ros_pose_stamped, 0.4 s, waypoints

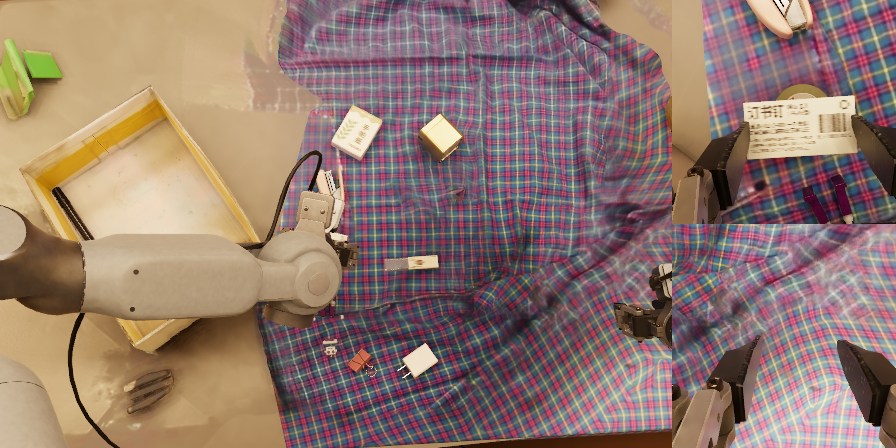R 283 -375 151, 31 3 -95, 8 -100 0, 52. L 396 46 43, 29 -7 -95, -25 -97 -1, 64. Camera 146 28 1238, 23 0 -97, -1 -100 0
right_pose: {position: {x: 0.2829, y: -0.3750, z: 0.1510}, orientation: {x: -0.987, y: -0.041, z: -0.155, w: 0.009}}
right_gripper: {position: 0.0517}
left_pose: {position: {x: 0.3964, y: 0.0463, z: 0.0431}, orientation: {x: 0.981, y: -0.124, z: 0.150, w: 0.014}}
left_gripper: {position: 0.0640}

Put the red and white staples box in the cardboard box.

right_pose: {position: {x: 0.2828, y: -0.3749, z: 0.1510}, orientation: {x: -0.987, y: -0.040, z: -0.155, w: 0.009}}
right_gripper: {position: 0.0516}
left_pose: {position: {x: 0.4005, y: 0.0413, z: 0.0771}, orientation: {x: 0.979, y: -0.124, z: 0.158, w: 0.022}}
left_gripper: {position: 0.0570}
